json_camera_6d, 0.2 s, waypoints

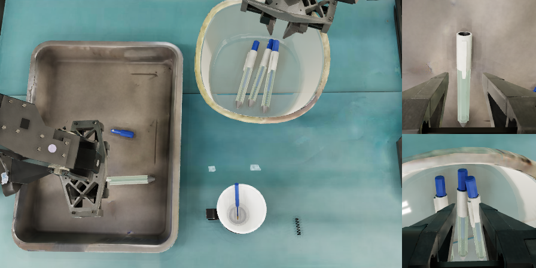R 145 -193 806, 1 23 97, 96 28 -7, 21. L -179 77 772, -1 26 97, -5 -97 25, 30. Camera 812, 0 -26 -97
{"right": {"position": [0.145, -0.193, 0.806], "rotation": [0.286, -0.933, 0.217, 0.958, 0.277, -0.070], "gripper": 0.021}, "left": {"position": [-0.179, 0.077, 0.772], "rotation": [-0.999, 0.044, -0.017, -0.047, -0.966, 0.254], "gripper": 0.030}}

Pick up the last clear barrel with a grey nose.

{"right": {"position": [0.146, -0.197, 0.791], "rotation": [0.278, -0.936, 0.215, 0.961, 0.268, -0.075], "gripper": 0.022}, "left": {"position": [-0.187, 0.082, 0.786], "rotation": [-0.999, 0.035, -0.015, -0.038, -0.966, 0.254], "gripper": 0.031}}
